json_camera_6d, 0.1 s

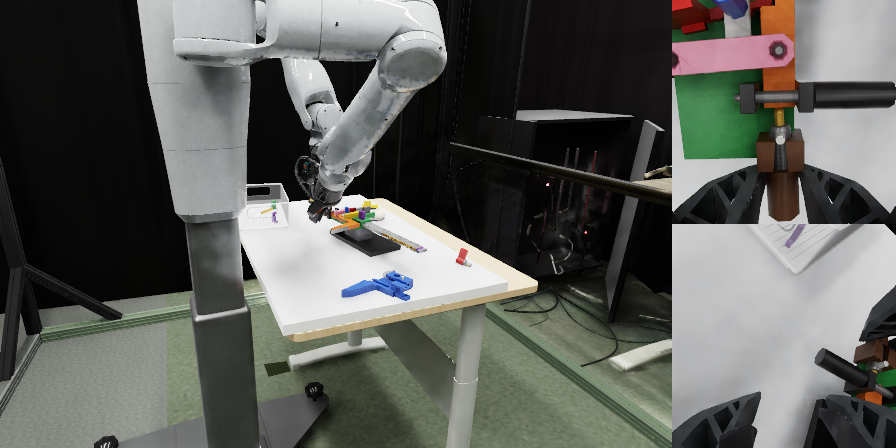R -39 -23 1141, -24 51 82, 53 -64 55, 39. L -35 -46 1254, -1 95 31, -86 15 -49, 18. Camera 422, 0 -95 -32
{"right": {"position": [-0.039, -0.023, 1.141], "rotation": [-0.812, -0.572, 0.115, 0.530, -0.641, 0.555], "gripper": 0.039}, "left": {"position": [-0.035, -0.046, 1.254], "rotation": [0.510, 0.270, -0.817, -0.860, 0.154, -0.486], "gripper": 0.018}}

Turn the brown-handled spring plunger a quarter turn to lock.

{"right": {"position": [-0.039, -0.023, 1.141], "rotation": [-0.812, -0.572, 0.116, 0.531, -0.641, 0.554], "gripper": 0.040}, "left": {"position": [-0.036, -0.046, 1.257], "rotation": [0.517, 0.277, -0.810, -0.847, 0.302, -0.438], "gripper": 0.000}}
